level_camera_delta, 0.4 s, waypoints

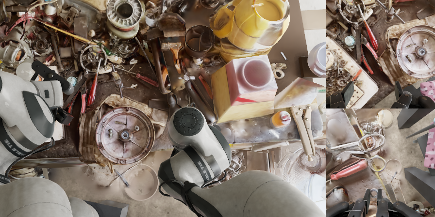R 56 1103 126, 0 100 -3, -37 -2 -93, 16. L -310 991 213, 11 99 9, 81 -4 -58, 73. Camera 1212, 0 98 21, 100 0 0

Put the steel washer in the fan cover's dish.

R431506518503487501484 L465446524510497498516
